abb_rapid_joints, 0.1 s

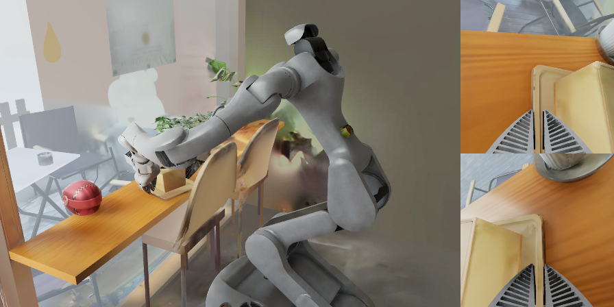R joints 32 -44 -114 -109 146 5 -38, 553 -4 22, 40 34 -85, -13 -90 -42, 12. L joints 16 57 41 -89 -105 56 20, 582 185 22, 37 -44 -82, -12 -90 42, 12. Base. Camera -553 1202 728, 54 -77 -34, -82 -58 0
T_ROB_R: MoveAbsJ [31.5,-43.7,-114.2,-108.5,145.5,5.3,-38.2], vmax, fine, tool0;
T_ROB_R: g_MoveTo 12.2;
T_ROB_L: MoveAbsJ [16.0,56.6,41.0,-89.5,-105.1,55.6,19.6], vmax, fine, tool0;
T_ROB_L: g_MoveTo 11.8;
Set_base [0.0,0.0,0.0];

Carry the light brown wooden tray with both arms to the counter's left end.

T_ROB_R: MoveAbsJ [31.6,-43.8,-114.2,-108.6,145.5,5.2,-38.2], vmax, fine, tool0;
T_ROB_R: g_MoveTo 5.8;
T_ROB_L: MoveAbsJ [15.9,56.6,41.0,-89.0,-105.0,55.7,18.8], vmax, fine, tool0;
T_ROB_L: g_MoveTo 5.2;
